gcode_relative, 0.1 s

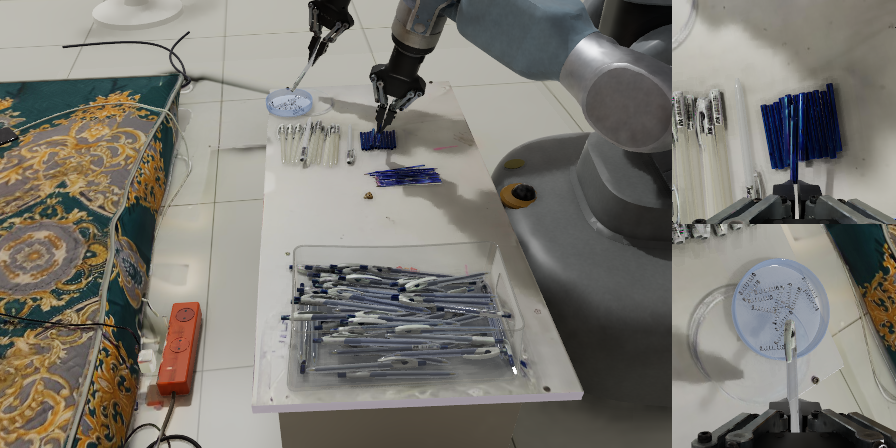R 524 -278 67, 38 3 -92, 88 -32 35, 8. L 383 -45 51, 25 -14 -96, -96 10 -27, 4. Camera 384 906 609, 6 -77 -63, -100 -7 -1

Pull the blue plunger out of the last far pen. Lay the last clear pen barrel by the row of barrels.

T1 G91 G1 X0.3 Y1.1 Z-0.3 A0.0 B0.0 C0.0 S2.0
T2 G91 G1 X1.3 Y-0.3 Z-4.3 A0.0 B-0.6 C0.1 S0.0
